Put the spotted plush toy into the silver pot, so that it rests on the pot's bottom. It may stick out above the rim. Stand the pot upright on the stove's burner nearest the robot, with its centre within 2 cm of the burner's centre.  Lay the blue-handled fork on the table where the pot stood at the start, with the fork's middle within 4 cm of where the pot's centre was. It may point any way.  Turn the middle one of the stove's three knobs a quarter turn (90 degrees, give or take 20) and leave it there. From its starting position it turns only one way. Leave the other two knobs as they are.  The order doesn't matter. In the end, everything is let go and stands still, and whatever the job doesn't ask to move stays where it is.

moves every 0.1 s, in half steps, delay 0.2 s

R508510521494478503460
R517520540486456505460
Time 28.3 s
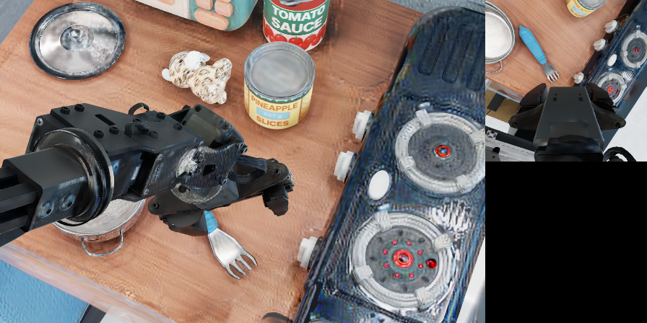C562 R497640319526594522405529485052

R523530556479442508461
R527534563475434510480
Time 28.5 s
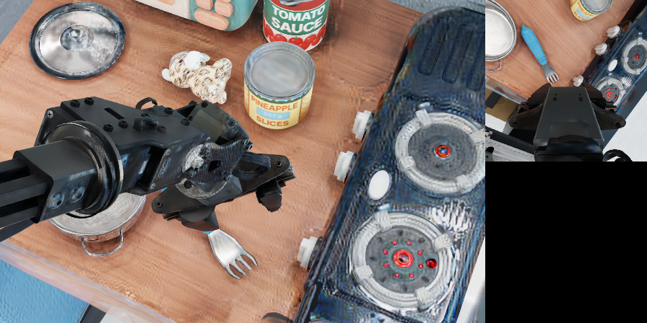C562 R498641321523595522408529475029

R526536566473430512500
R526536566473430512500
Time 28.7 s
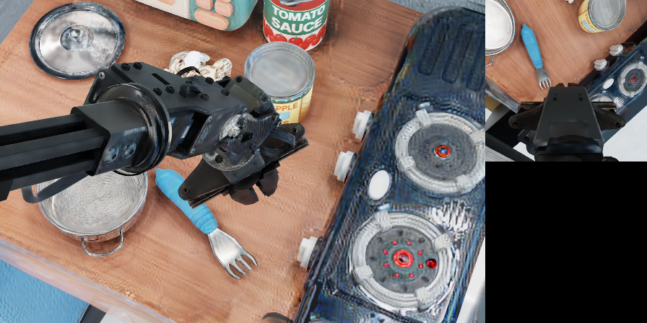C562 R501644327517597519415524453002

R529540563475430510500
R529542559475428510500
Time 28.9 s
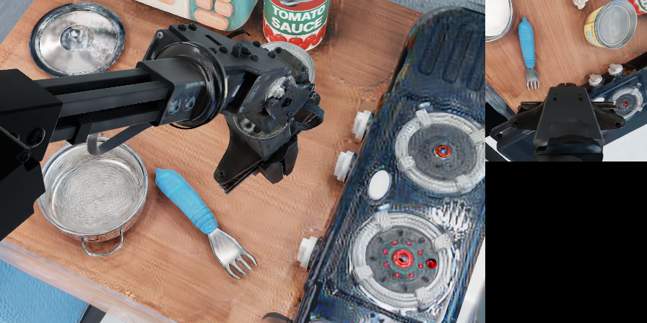C562 R504648333510599513428516433000

R538552553483454509500
R544560550494482505500
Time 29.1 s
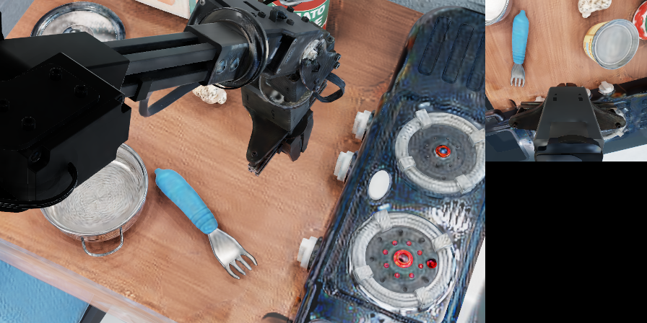C562 R507652340504600507446508416000

R535550531496492502500
R527536514
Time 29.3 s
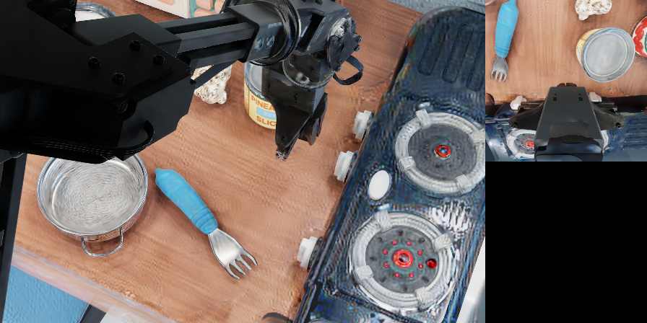C562 R511657346501600504456504410000

R512514505
R506504499
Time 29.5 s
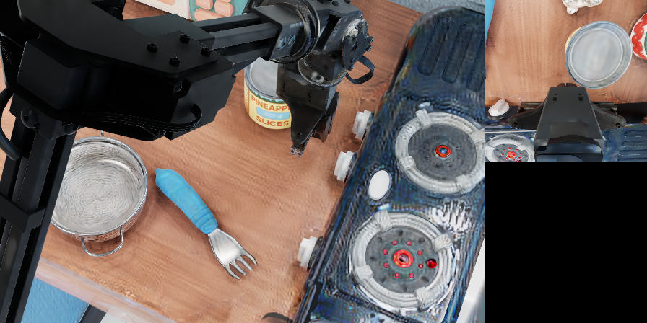C562 R514662349501600503458503409000

R502498496
R500498496
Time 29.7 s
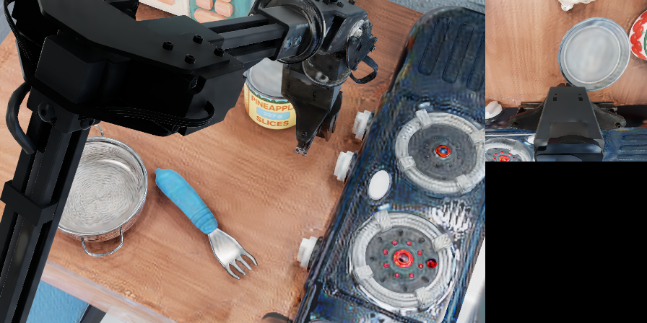C562 R515664350501600503458503409000

R501498494
R501500494
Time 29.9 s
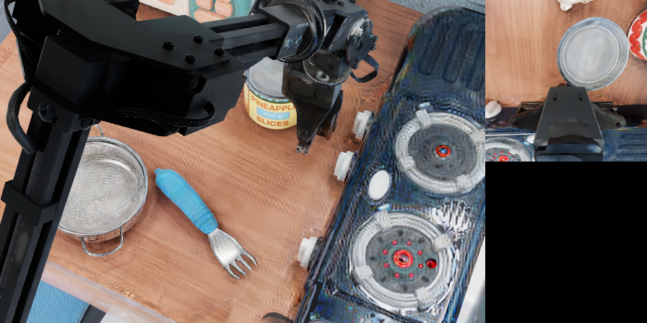C562 R515663350501600503458503409000

R502498496
hold
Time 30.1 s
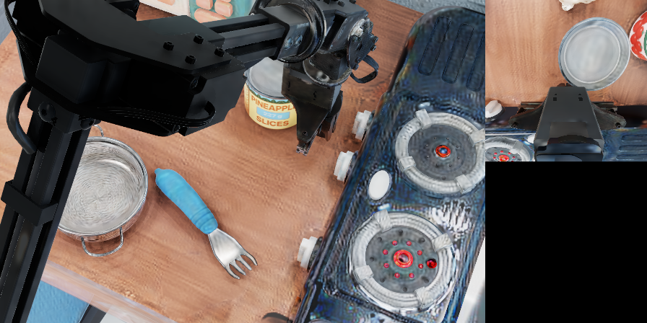C562 R515663350500600503459503409000

hold
hold
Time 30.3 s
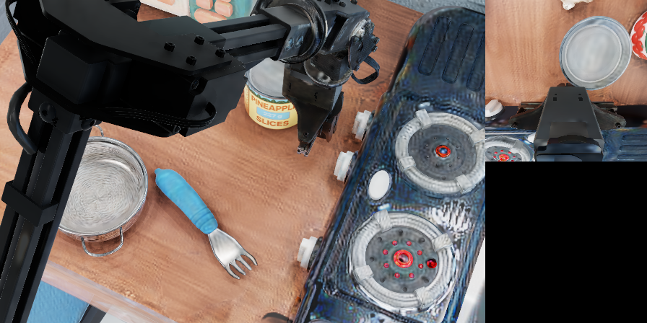C562 R515663350500600502459502409000

hold
R512500495
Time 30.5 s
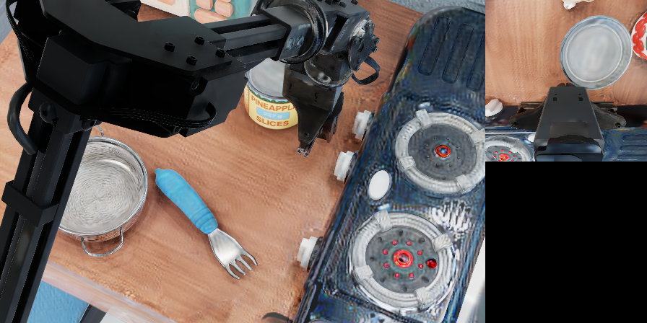C562 R515663349500600502459502409000

R523500490
R525500490
R519502490
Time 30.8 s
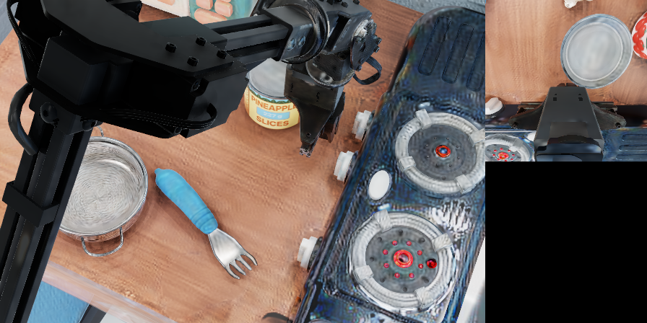C562 R516663349500600502460502408000

R505502488
R495502484
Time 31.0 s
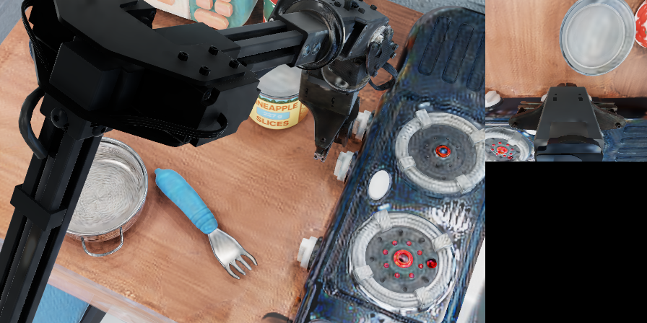C562 R519663348500600502459502409000

R491498483
R493498483
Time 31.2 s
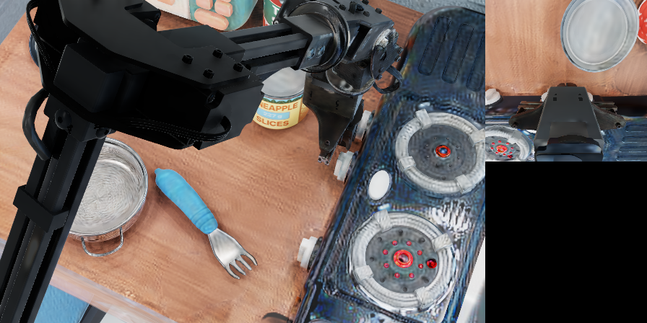C562 R519663347500600502460502408000

R493496487502502500514
R493500487502502500510
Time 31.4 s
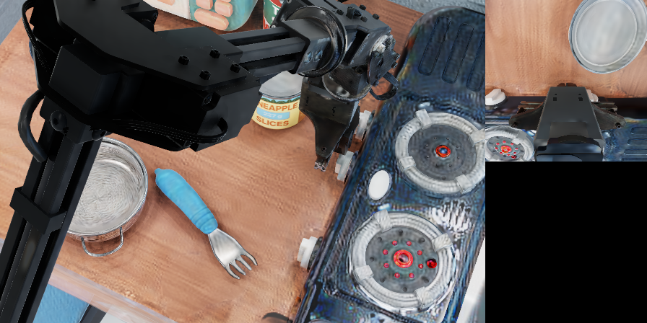C562 R518663346500600501460501408000

R493502487500502500507
R493506487
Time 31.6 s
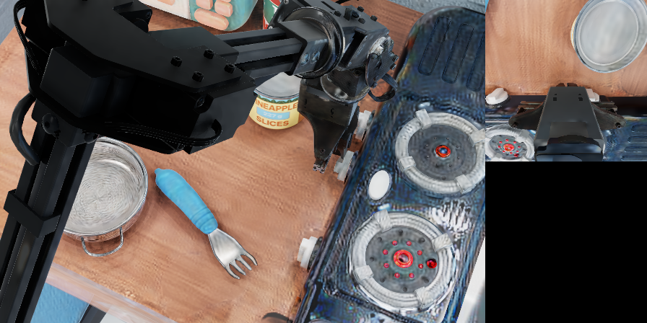C562 R518662345500600502460502408006

R491512491
R488516497
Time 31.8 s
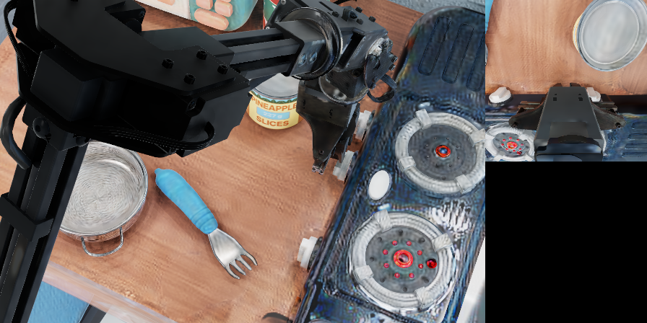C562 R517662344501600502460502408010

R492516503
R493516507
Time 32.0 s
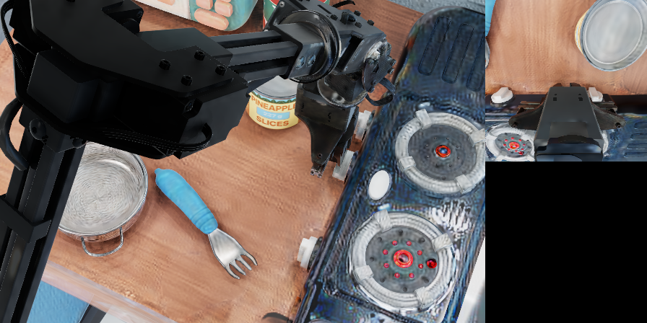C562 R517662344501600502460503408010

R494518501
R492520495
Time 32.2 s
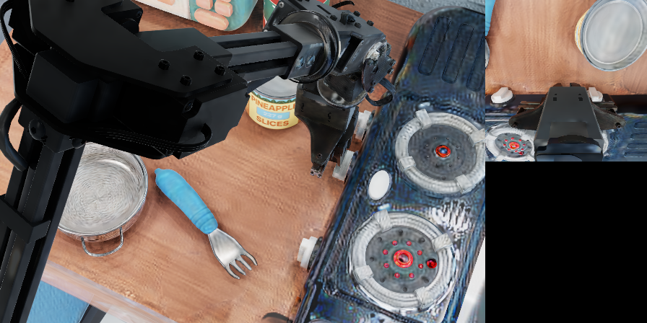C562 R517662344501600503460503408010

R488508499
R486498503
R474494502
R466490501
R472492504
R485498507
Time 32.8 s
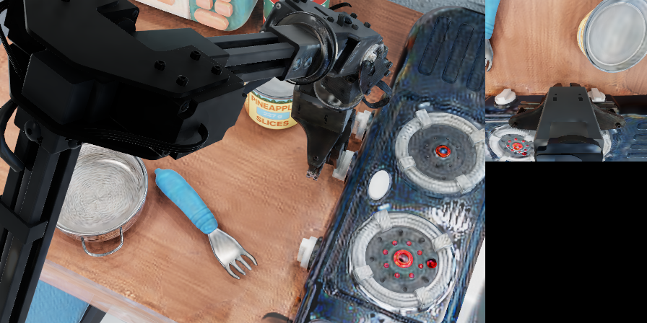C562 R515662343500600501459501409010

R495496508
R496498506
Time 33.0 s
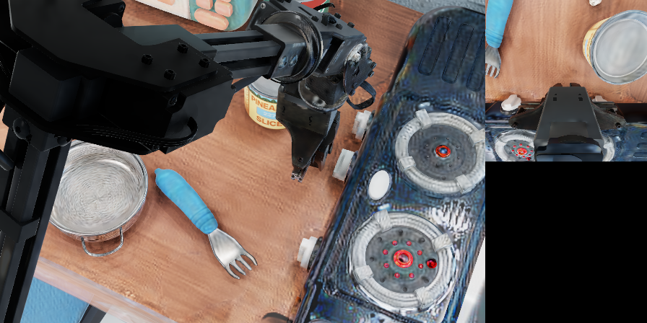C562 R513662343499600500460500408010

R497498506
R496498504
R496498504
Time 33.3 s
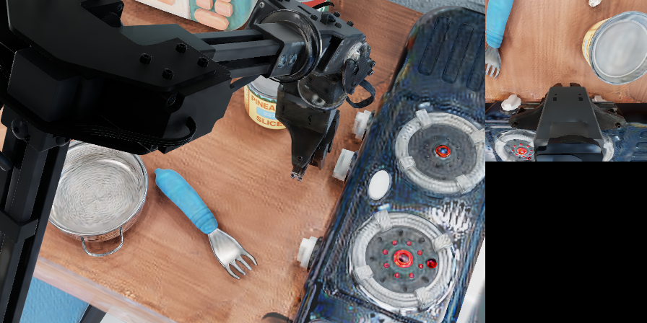C562 R513662343499600500460500409010

R498498504
hold
